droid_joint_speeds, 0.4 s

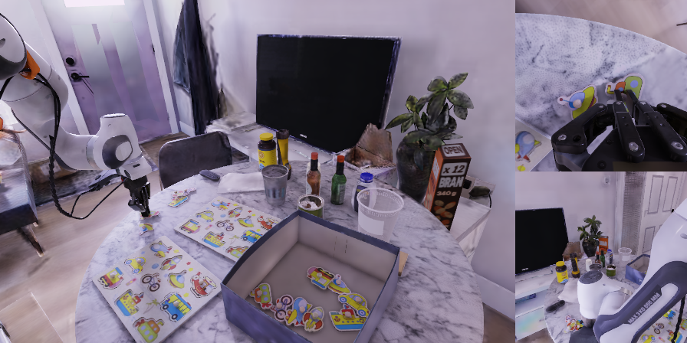R joints 52 50 -13 -99 15 148 82, 500 418 24, 1 0 -100, 78 62 1, 12. Camera 147 -421 599, 66 58 -48, 64 -77 -6

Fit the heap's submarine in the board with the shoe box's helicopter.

[-0.21, -0.54, 0.05, -0.54, -0.23, 0.05, -0.85, 1.00]
